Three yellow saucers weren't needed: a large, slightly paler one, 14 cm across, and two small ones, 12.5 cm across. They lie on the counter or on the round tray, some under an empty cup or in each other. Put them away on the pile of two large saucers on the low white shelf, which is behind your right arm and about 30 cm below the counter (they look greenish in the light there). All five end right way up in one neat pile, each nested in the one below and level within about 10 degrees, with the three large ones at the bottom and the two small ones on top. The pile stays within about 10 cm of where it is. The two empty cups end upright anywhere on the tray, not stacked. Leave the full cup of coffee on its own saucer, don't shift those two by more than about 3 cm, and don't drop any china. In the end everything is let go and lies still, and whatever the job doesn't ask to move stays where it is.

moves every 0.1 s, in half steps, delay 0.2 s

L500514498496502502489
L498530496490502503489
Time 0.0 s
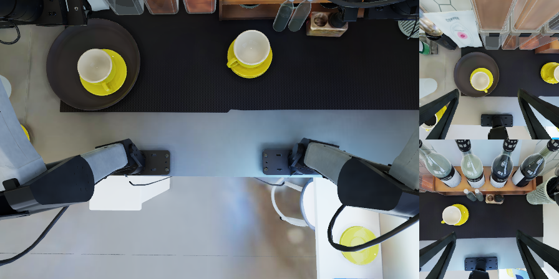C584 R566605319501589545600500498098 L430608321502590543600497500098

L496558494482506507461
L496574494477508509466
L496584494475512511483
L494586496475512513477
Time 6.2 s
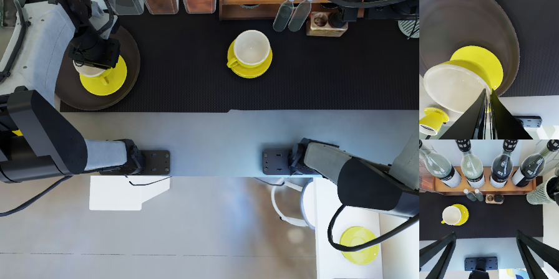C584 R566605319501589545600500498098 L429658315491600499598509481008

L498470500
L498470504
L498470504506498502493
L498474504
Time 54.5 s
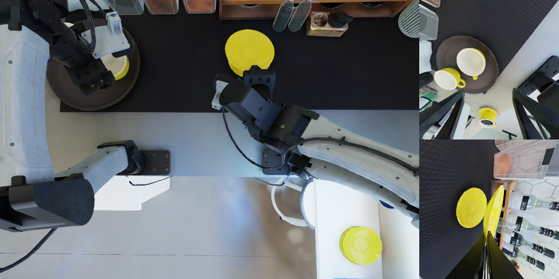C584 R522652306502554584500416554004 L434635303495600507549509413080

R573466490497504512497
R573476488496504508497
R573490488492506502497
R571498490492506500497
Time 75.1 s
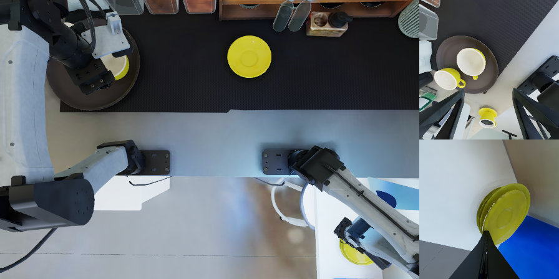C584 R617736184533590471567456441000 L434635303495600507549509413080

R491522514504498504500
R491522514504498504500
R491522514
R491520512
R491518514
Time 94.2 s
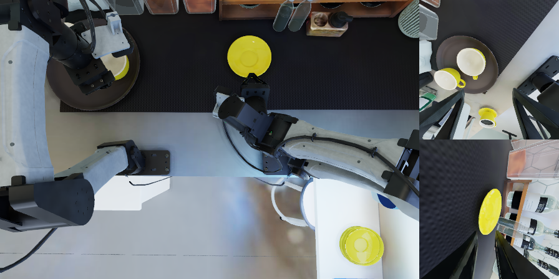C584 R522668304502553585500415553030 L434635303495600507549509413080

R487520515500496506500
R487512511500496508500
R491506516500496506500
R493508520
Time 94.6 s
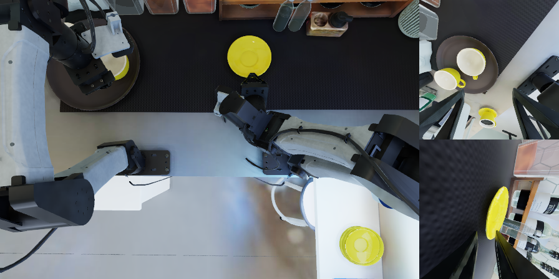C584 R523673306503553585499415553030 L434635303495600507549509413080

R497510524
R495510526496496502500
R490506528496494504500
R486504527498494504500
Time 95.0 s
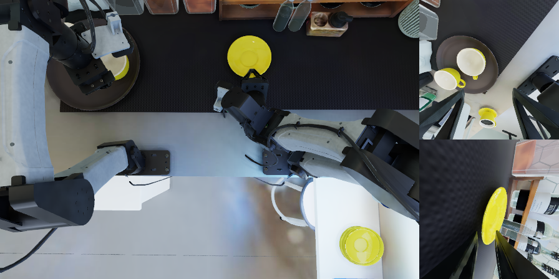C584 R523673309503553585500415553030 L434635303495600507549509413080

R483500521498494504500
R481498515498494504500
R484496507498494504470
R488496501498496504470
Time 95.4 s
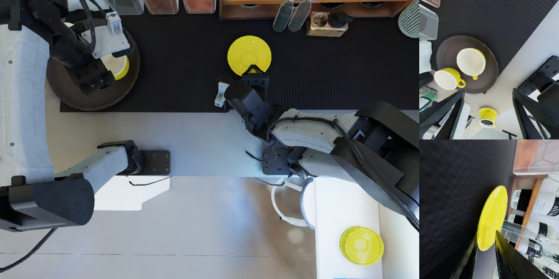C584 R524674312504553585499415553030 L434635303495600507549509413080

R488492497498496504489
R493502488494496502500
R495488482494496502500
R495476478494498502500
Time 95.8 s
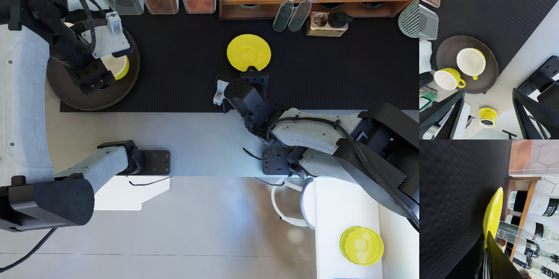C584 R523672313503552586500414552004 L434635303495600507549509413080

R495444478
R495414486
R494416496500504504497
R502436498
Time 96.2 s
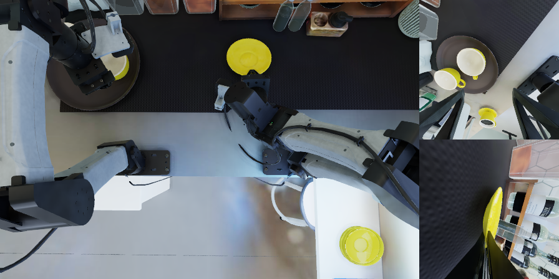C584 R523668309500554584497416554004 L434635303495600507549509413080

R508476494496506496497
R510492495496506496497
R502488502
R496480508504504506497
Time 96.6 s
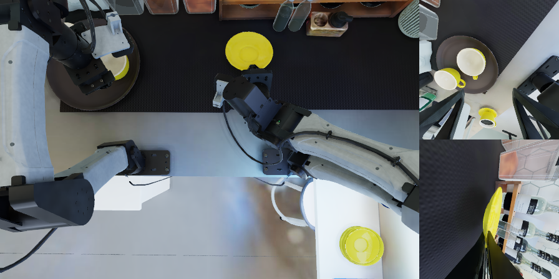C584 R522660308500555584497416555004 L434635303495600507549509413080

R493476510506504508497
R491474512505504510497
R491476512506504508497
R494482508506504506497
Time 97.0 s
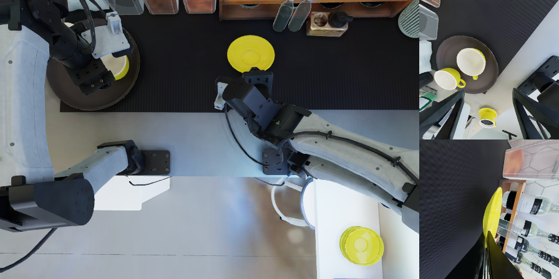C584 R523660308502556583496418556004 L434635303495600507549509413080

R498492504
hold
hold
hold
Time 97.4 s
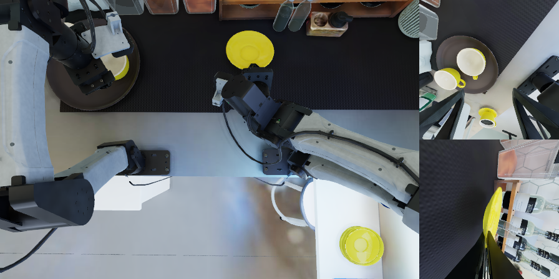C584 R522658309501554584499416555004 L434635303495600507549509413080

hold
R508490496502500504497
R516478493502502506497
R535460490503504510497
R553454487503508510497
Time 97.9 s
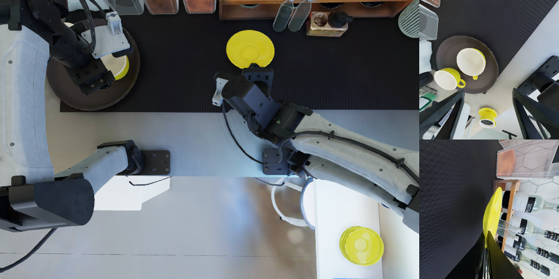C584 R522657309501554584500416554004 L434635303495600507549509413080

R567454486502510508497
R569460484498510504497
R571472482494510500497
R573480482492510498497
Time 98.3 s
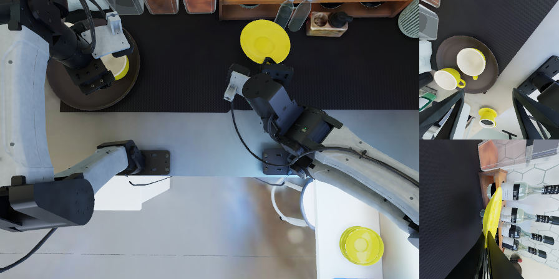C584 R529648309502548588512413547004 L434635303495600507549509413080

R575490480492510498497
R577496478490512497497
R573502478490514497497
R569506478488514497497
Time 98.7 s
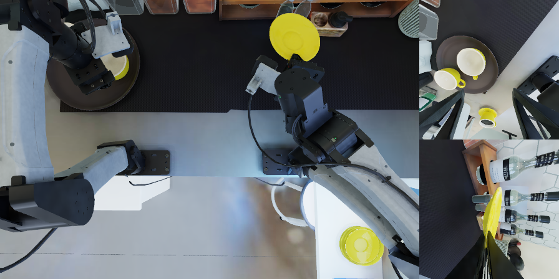C584 R545640307513545588523412542004 L434635303495600507549509413080

R567514476486516497497
R568514474486516497497
R564516473488518499497
R562516473488518499497
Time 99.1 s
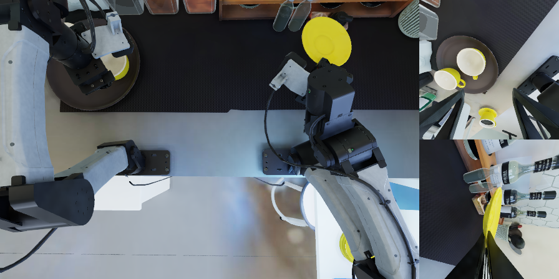C584 R560640304529547584530413538004 L434635303495600507549509413080

R558520471488518501497
R558524469486520501497
R556526467488520503497
R554530467486520503497
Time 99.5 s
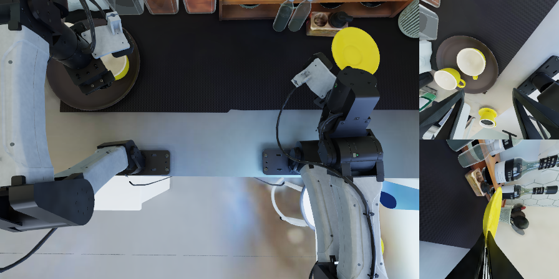C584 R574641299546550574537414535004 L434635303495600507549509413080

R554530463488518503497
R550534463488518503497
R548536461488518505497
R546536463488516505497
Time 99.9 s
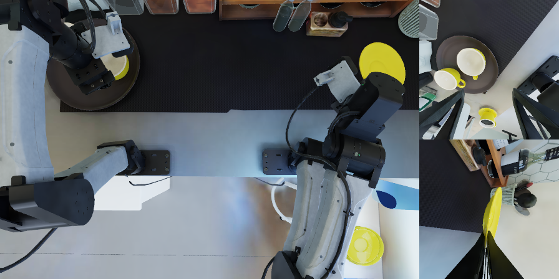C584 R587643291561553559545415529004 L434635303495600507549509413080

R544534462490516505497
R546534461492516506497
R544530460494514504497
R544526458496514504497
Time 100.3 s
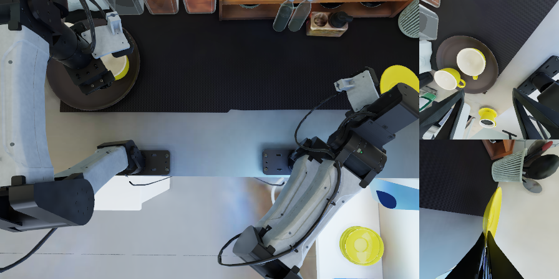C584 R597646281571557542552418523004 L434635303495600507549509413080

R540522456496514502497
R539522454496514502497
R537522454498512500497
R535522450498512500497
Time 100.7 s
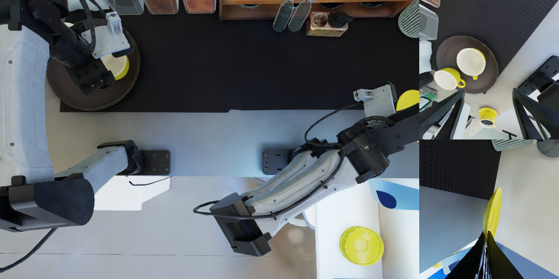C584 R606649270577559524557420515004 L434635303495600507549509413080

R533520450498512500497
R531518448500512500497
R529516448500512500497
R525516443500512498497
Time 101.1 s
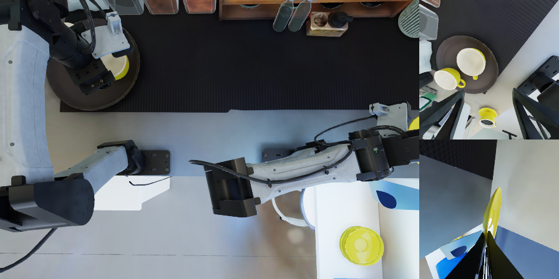C584 R612651257579561507561421506004 L434635303495600507549509413080

R523516443500512498497
R519516441500512498497
R519514441502512498497
R515514439502510496497
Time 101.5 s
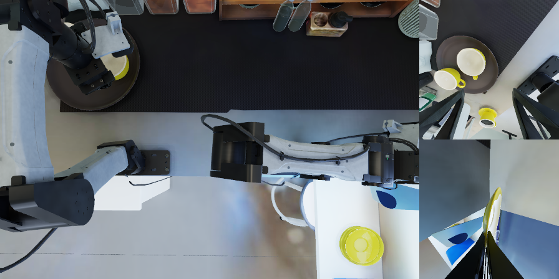C584 R615653243578562492562422496004 L434635303495600507549509413080

R515512439502510496497
R515512439502510494497
R515512439502508494497
R514510437502508494497
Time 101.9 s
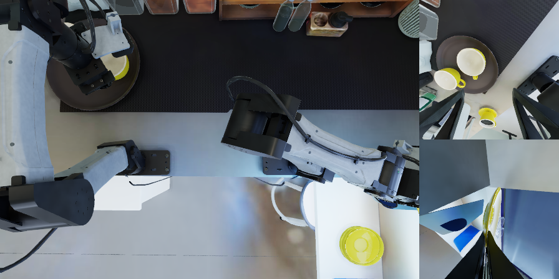C584 R616656229574564478562423485004 L434635303495600507549509413080

R516508435502508492497
R518508435502508492497
R522500433501508490497
R526500429501506488497
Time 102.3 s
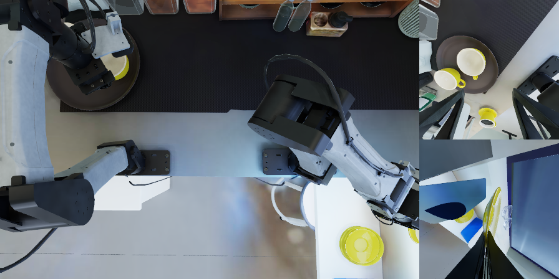C584 R615661216567567469562426474004 L434635303495600507549509413080

R528498427501506488497
R528506427501504486497
R528512429501504488497
R528522433501502488497
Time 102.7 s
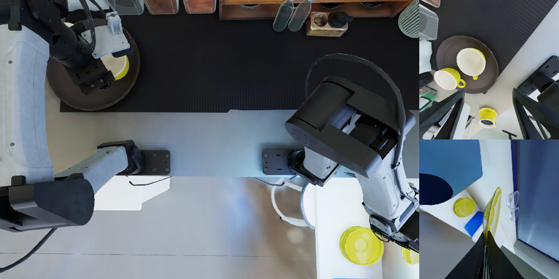C584 R615665203561569462559428464004 L434635303495600507549509413080

R528528437499502488497
R527534441499500488497
R527540445499500488497
R527546451499498488497
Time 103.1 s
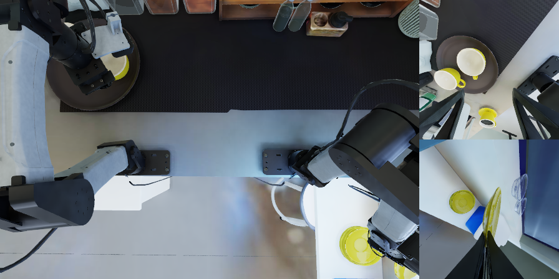C584 R615673192557571458556429457004 L434635303495600507549509413080

R527552455499498486497
R524558465497496488497
R524562473497496488497
R523564483495494488497
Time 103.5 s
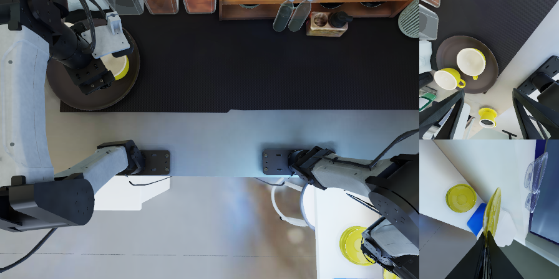C584 R616682184554572456555430453004 L434635303495600507549509413080

R521564487495494488497
R518564493493492488497
R518562497493492488497
R520558501491490485497
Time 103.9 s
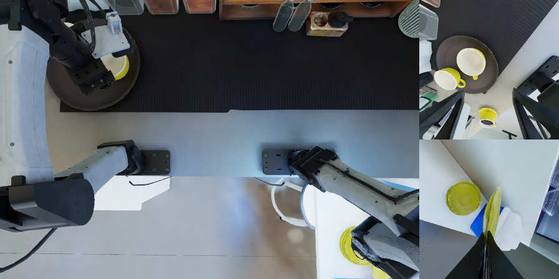C584 R616698181553572456554431452004 L434635303495600507549509413080

R520552503489490485497
R518534505491490487497
R520524507491488487497
R518518507491488487497
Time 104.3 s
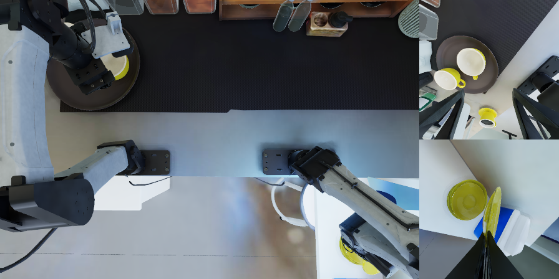C584 R616710180554571454553429453004 L434635303495600507549509413080

R515522511493488490497
R511526519496486492497
R511522521498486494497
R511514521498486494497
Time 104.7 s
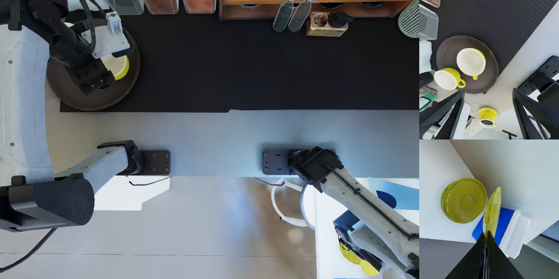C584 R618715179556566451550425457004 L434635303495600507549509413080

R511514523500486494497
R511518525500486494497
R509522527502484494497
R508520529502484496497
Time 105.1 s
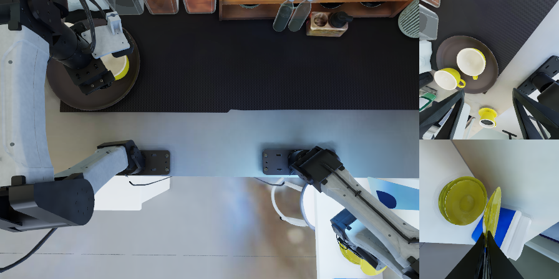C584 R618717178557564449549423459004 L434635303495600507549509413080

R508512531504484496497
R508506529502486496497
R506506528504486496497
R506508530504486496497
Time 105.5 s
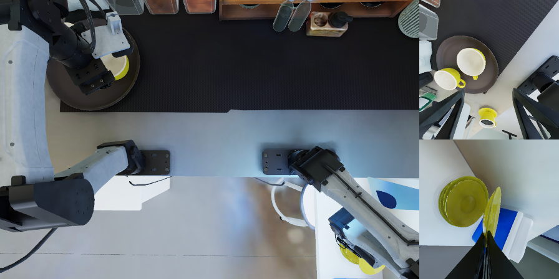C584 R618719178558564449549423460004 L434635303495600507549509413080

R504510532506486498497
R504510530506486498497
R503506524504490498497
R503502514502494498497
